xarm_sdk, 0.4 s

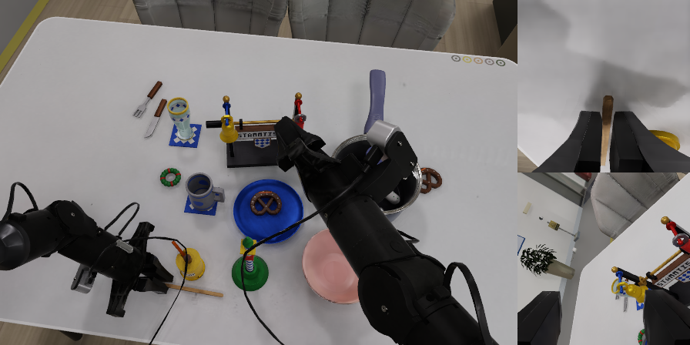R 396 -49 293, 84 49 -24, 7 -54 -84, 50. L 256 155 16, -5 -50 -86, 100 -3 -5, 5. Camera 116 -37 698, 49 7 -87, 14 -99 0
right.set_servo_cartesian([396.1, -48.7, 292.9, -106.2, -29.4, -51.8])
right.set_gripper_position(534)
left.set_servo_cartesian([256.0, 155.4, 16.3, -177.0, 30.2, 90.0])
left.set_gripper_position(52)

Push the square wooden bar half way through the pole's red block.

right.set_servo_cartesian([391.8, -49.9, 284.6, -109.6, -24.4, -50.3])
right.set_gripper_position(532)
left.set_servo_cartesian([247.6, 157.4, 54.0, -176.6, 30.1, 90.1])
left.set_gripper_position(0)
